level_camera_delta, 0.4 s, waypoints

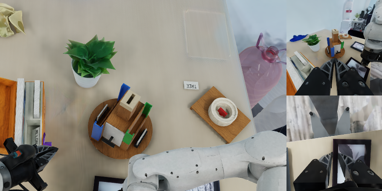R 166 1148 217, -1 98 -17, -100 -1 4, 15. L -56 939 319, 66 50 56, 65 0 -76, 0. Camera 1170, 17 87 47, 98 -19 0

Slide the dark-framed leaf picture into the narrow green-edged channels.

R484383531483533535485 L500500500
